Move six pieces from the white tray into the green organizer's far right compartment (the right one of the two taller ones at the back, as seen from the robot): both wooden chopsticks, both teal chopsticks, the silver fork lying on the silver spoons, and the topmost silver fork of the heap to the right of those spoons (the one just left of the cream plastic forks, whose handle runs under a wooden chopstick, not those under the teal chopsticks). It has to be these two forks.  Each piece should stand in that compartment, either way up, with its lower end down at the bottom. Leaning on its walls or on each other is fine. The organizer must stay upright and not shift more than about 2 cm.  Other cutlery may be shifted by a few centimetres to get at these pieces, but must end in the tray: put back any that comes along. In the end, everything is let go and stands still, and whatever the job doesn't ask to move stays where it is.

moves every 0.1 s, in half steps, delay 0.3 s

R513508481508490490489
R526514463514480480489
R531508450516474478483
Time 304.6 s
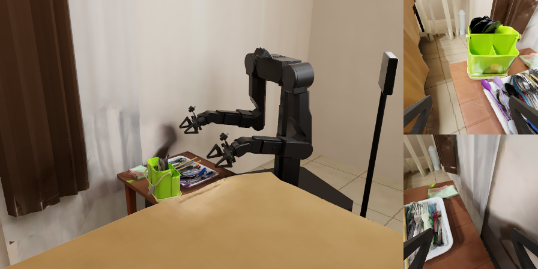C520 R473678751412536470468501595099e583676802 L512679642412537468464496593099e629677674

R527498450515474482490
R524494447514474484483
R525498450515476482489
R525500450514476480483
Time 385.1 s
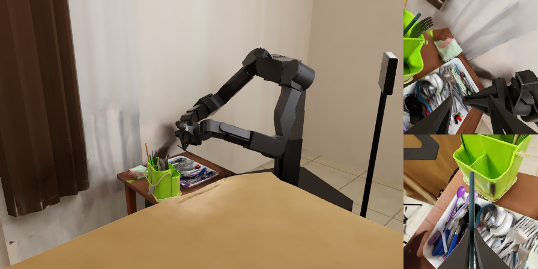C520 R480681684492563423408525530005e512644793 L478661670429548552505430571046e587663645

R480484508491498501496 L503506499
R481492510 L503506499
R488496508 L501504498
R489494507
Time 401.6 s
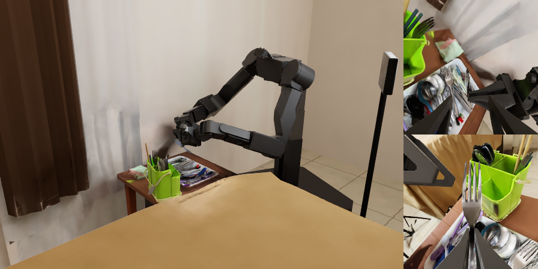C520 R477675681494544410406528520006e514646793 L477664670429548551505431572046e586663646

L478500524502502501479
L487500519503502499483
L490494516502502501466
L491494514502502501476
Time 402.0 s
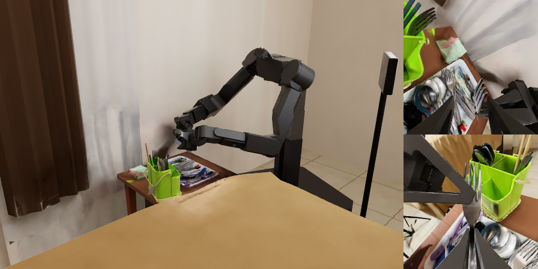C520 R477675681494544410406528520006e514646793 L472670673429549551503430571038e583662648

L493498508502500501488
R504498501 L497500503
R502498501 L497500503
R504498500 L495500502
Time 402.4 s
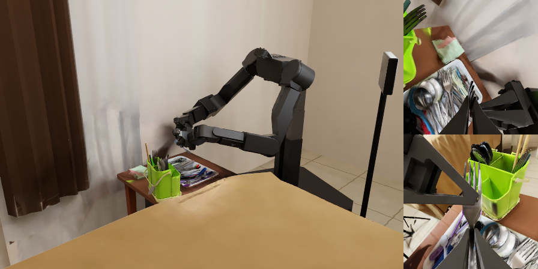C520 R476676681493544411406528521006e514646793 L471669675430548552504430571004e582662649

R504498500500498500516 L495498502
R504498501500498500516 L495498502
R502498501500500500513 L495498502
L496496505
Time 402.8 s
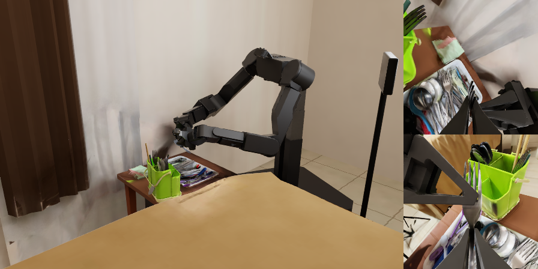C520 R476676681493544411406528521007e514646793 L471669675430548552504430571003e582662649

R501504503 L496498505
R501504503 L496496505
R501504503 L496496505
R510494529502506501507 L486478486489494500498
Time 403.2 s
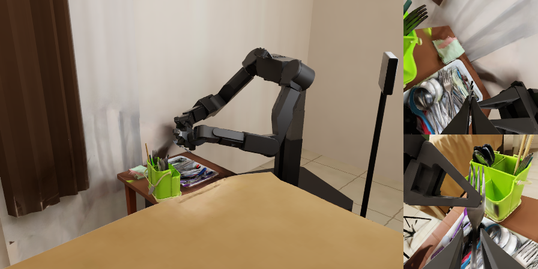C520 R477675681494543410406528520021e514646794 L471669675430548552504430571002e581662649

R517486557502514501507 L477460470478488502498
R528488568500512500500 L475442474480490508498
R544510559503520497512 L473424475475488510498
R552508543501530498512 L474428471469484508498
R571506539500530500518 L477420476467486509498
R573506540498532499512 L477416476466484511498
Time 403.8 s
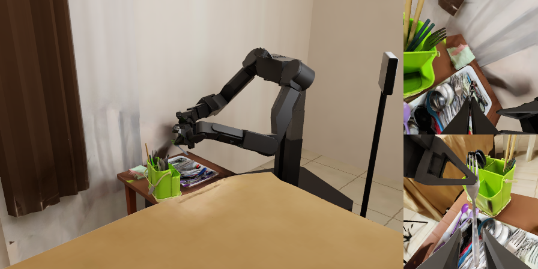C520 R477671690483544412409527531030e518648802 L468666668426556538495440580002e579660647

R545504527500518500507 L478418479467484509498
R529502508 L479424482468484507498
R502502505 L475424482467484509498
R500506506 L473426480465484508498
